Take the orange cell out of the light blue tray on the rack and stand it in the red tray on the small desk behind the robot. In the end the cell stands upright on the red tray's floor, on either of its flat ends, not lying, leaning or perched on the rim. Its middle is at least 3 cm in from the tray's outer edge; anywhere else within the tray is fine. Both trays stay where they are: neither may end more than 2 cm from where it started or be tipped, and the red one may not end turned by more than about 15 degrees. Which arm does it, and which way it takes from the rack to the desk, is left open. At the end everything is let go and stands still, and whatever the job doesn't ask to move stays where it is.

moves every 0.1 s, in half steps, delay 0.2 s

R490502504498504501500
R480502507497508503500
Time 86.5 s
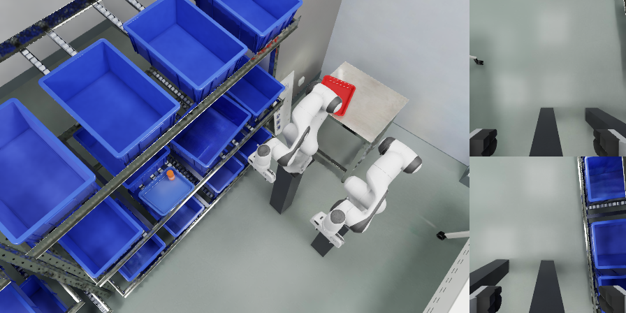C561 R533961475501600502432499574079e618873551 L615958380498600499434499575078e702874458

R451506516492518507500
R422510526489526512500
R382516538489538518500
R356524548489546520500
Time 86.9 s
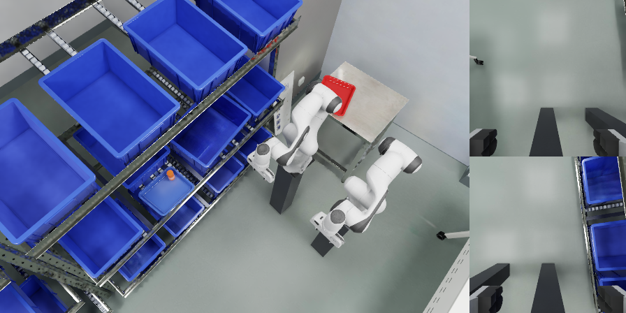C561 R530960475498600498435500576078e618873550 L615958380498600499434499575078e702874458

R335530553491550521500
R322530551494552521500
R312528546497552518500
R307526540499550517500
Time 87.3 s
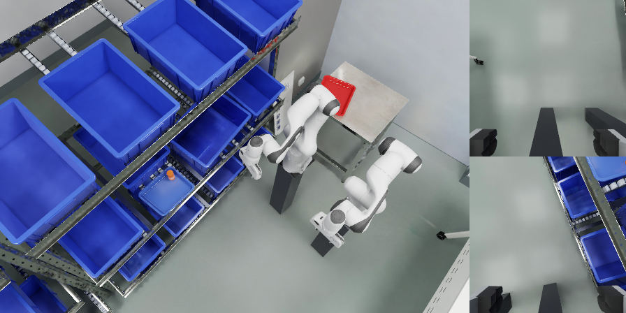C561 R511961482485598490454502589078e614871544 L615958380498600499434499575078e702874458

R303530535502548517500
R300532535502546517500
R299536531503546516500
R301538530502546514500
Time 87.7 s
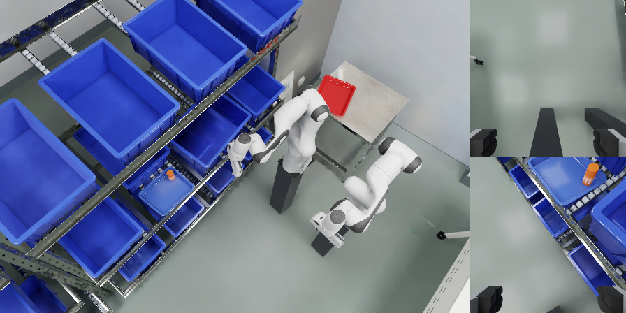C561 R485962489471596492478502598078e599868534 L615958380498600499434499575078e702874458

R300544525503546513500
R298546524503544513500
R300554520503544513500
R302560515505544512500
